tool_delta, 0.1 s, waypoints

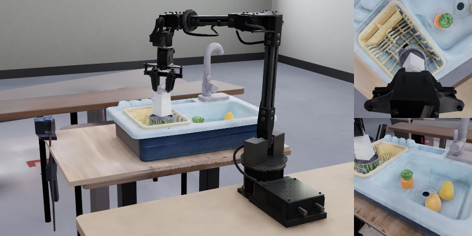R -36 278 1243, -3 100 2, 96 4 -29, 24. Camera 450, 0 28 96, 100 0 0

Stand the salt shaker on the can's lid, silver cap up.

R499499509497499500493
